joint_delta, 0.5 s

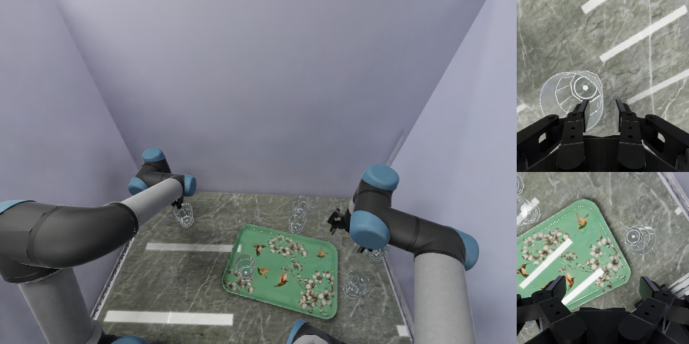R joints -203 -116 117 -89 -90 18, 327 -298 301, -3 1 -100, -65 -76 1, 85. L joints -184 -69 101 -120 -95 -155, 582 374 109, -4 -8 -100, 48 87 -9, 30. Camera -56 -27 980, 71 2 -71, 5 -100 1

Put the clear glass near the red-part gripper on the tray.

L498523521459500497500
